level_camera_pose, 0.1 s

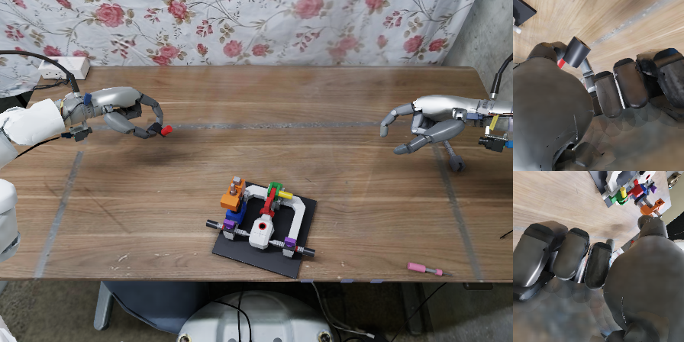R 279 603 464, -66 68 -32, 22 -23 -95, 44, tips -55 -127 240, -53 -181 241, -18 -133 140, 0 -134 138, 15 -145 126. L -244 702 581, 54 83 -13, 22 1 97, 22, tips -61 148 218, -61 179 218, -27 150 121, -12 153 121, 8 162 108. Camera 866, 0 84 55, 100 0 0
R570651366434568468522477405044t500500500i500500500m500500500r500500500l500500500 L439676395554583487522501597022t500500500i500500500m500500500r500500500l500500500

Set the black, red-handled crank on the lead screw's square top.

R570651366434568468522477405046i500501500 L444672391563576485523501597000
